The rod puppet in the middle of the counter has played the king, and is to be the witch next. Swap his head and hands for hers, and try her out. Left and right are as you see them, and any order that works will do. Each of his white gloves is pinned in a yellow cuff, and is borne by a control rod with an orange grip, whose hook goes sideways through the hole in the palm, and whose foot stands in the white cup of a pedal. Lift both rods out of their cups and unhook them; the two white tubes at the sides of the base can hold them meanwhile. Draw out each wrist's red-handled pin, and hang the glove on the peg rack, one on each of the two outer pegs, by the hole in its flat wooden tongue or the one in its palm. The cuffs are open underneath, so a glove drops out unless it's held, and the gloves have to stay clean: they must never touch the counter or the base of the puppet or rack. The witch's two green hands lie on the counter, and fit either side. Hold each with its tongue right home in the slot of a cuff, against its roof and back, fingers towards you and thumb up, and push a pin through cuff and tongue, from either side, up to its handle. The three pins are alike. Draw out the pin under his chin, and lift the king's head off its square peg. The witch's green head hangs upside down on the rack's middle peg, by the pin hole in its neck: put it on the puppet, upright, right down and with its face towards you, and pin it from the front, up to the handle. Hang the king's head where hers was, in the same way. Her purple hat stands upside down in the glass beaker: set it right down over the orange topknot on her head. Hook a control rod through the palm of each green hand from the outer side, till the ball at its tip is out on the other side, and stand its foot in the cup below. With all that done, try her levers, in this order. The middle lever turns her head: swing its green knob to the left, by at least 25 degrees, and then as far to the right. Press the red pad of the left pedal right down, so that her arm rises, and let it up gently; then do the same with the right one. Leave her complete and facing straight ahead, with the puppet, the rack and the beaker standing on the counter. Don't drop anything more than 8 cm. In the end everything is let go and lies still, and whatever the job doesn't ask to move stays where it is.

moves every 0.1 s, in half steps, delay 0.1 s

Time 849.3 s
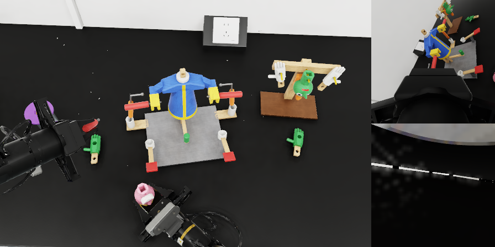C561 R480695311431516570431514429049 L460642330562543565532562429013

hold
hold
R500500500500500500524
R500500500500500500524
R500500500500500500519
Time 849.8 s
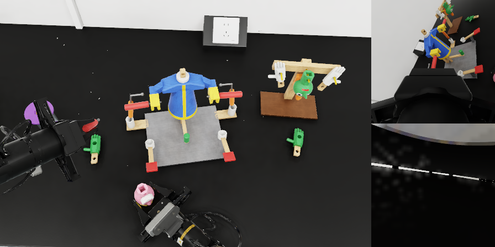C561 R480695311431516570431514429061 L460642330562543565532562429013

hold
hold
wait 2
R513496489495500492500
R524492477489502487500
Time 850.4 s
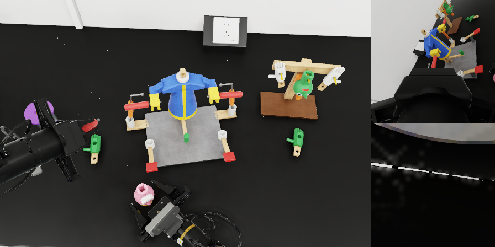C561 R480695311431516570431514429071 L460642330562543565532562429013

R533490468484502482500
R536490464484504480500
R540494463484504480500
R542498463482504480500
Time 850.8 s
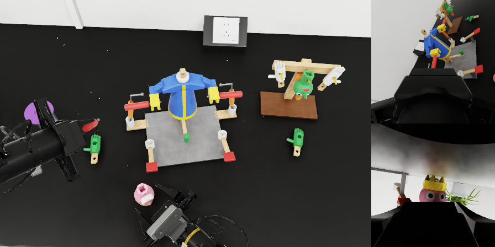C561 R484691306433526569432515428071 L460642330562543565532562429013

R557496488484510484500
R572494510487516487500
R581492525491520491500
R585494543494524497500
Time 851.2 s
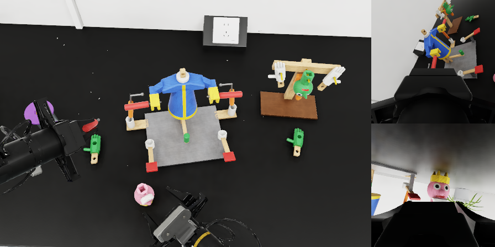C561 R491687304438535570430515431071 L460642330562543565532562429013

R582496551496524502500
R576498554496524504500
R577494556497524508500
R575490556499524510500
